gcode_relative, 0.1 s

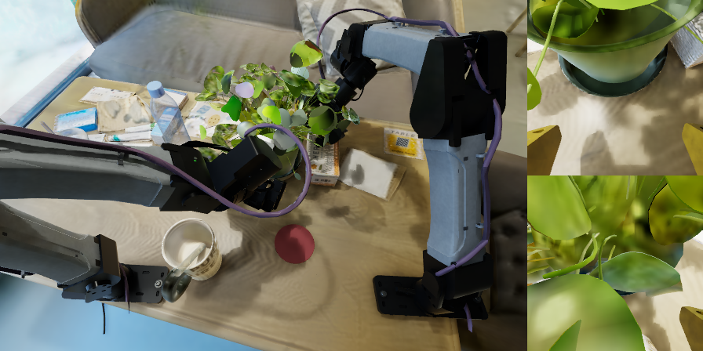R 375 -88 84, -32 61 -73, 89 45 -2, 94. L 216 38 82, 62 -25 -74, -41 -91 -4, 93. Camera -81 2 555, 54 3 -84, 4 -100 -1

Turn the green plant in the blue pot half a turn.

T1 G91 G1 X2.3 Y3.5 Z-2.9 A0.3 B-0.4 C1.0 S94.4
T2 G91 G1 X2.6 Y0.5 Z-2.7 A0.3 B0.3 C0.4 S94.4
